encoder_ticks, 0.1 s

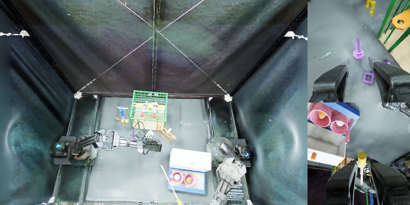R joints 52 27 -47 -25 117 -74, -293 -137 288, 37 19 -91, -45 89 0, 13. L joints -1 40 -14 25 108 -151, 78 107 65, 42 65 -63, 84 -53 1, 32. Camera -216 10 1234, 44 -1 -90, 1 -100 2
2645,2359,1519,1760,3384,1209,13,2042,2500,1886,2330,3281,325,32

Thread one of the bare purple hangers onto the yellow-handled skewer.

2645,2359,1519,1760,3384,1209,0,2067,2538,1833,2300,3296,307,32
